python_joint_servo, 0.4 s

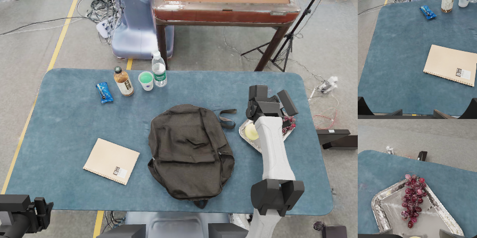R joints -4 134 129 -64 51 63, 499 -394 133, 16 -79 -60, -98 -21 2, 74. L joints 55 63 71 -64 32 49, 190 408 237, 72 8 -69, -3 -99 -14, 50. Camera 206 -7 878, 38 -1 -92, -2 -100 0
right.servo_j([-0.070, 2.346, 2.250, -1.126, 0.884, 1.104])
right.gripper.move(0.074)
left.servo_j([0.956, 1.091, 1.243, -1.121, 0.565, 0.856])
left.gripper.move(0.050)

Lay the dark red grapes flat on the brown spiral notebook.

right.servo_j([-0.070, 2.346, 2.248, -1.126, 0.884, 1.107])
left.servo_j([1.054, 1.104, 1.259, -1.167, 0.610, 0.850])
